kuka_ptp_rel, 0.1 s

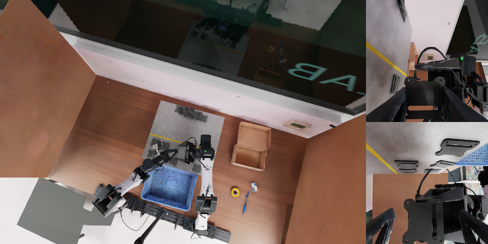R joints 14 122 112 -74 -60 99, 376 3 222, -18 85 -50, -98 -19 3, 78. L joints -26 88 33 50 17 -88, 376 23 224, 75 -66 -6, 4 -5 100, 39. Camera 228 -86 1475, 25 10 -96, 31 -95 -1

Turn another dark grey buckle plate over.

R: PTP_REL {A1 0.09, A2 -0.31, A3 -0.53, A4 0.67, A5 -0.16, A6 0.17}
R: GRIP(78.0)
L: PTP_REL {A1 0.00, A2 0.00, A3 0.00, A4 0.00, A5 0.00, A6 0.06}
L: GRIP(0.0)
